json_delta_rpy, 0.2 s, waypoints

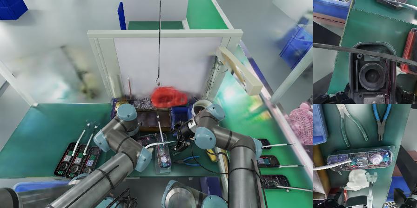R 320 -66 187, -1 53 -85, -100 0 1, 88. L 316 131 149, -1 0 -100, 96 27 -1, 73. Camera -64 24 980, 63 -1 -78, -2 -100 0

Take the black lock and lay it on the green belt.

{"right": {"position": {"x": -0.5, "y": 17.5, "z": 20.3}, "rotation": {"roll": 0.2, "pitch": -0.2, "yaw": 0.0}}, "left": {"position": {"x": 3.9, "y": -90.5, "z": 1.0}, "rotation": {"roll": 0.1, "pitch": -0.5, "yaw": -12.7}, "grip": 0.57}}
